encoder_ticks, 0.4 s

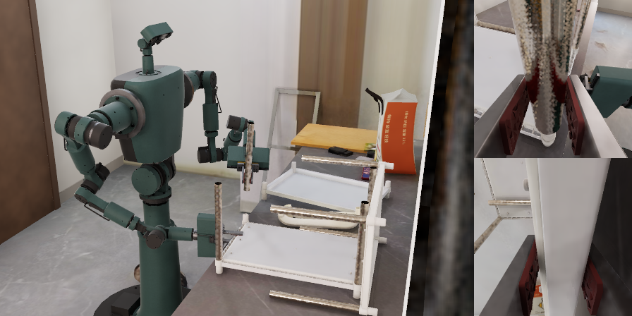R joints 78 -123 92 73 135 -27 97, 387 -125 38, 98 22 0, 0 0 -100, 21. L joints -94 -96 142 -125 -19 71 13, 372 -2 203, 26 -86 -43, -95 -32 6, 21. Camera 942 -1676 929, -32 88 -34, 94 34 0
2934,644,3090,2881,3584,1739,3156,21,982,957,3664,623,1826,2852,2195,21

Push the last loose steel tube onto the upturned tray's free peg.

2934,644,3090,2881,3584,1739,3156,0,1034,984,3647,735,1728,2650,2378,0
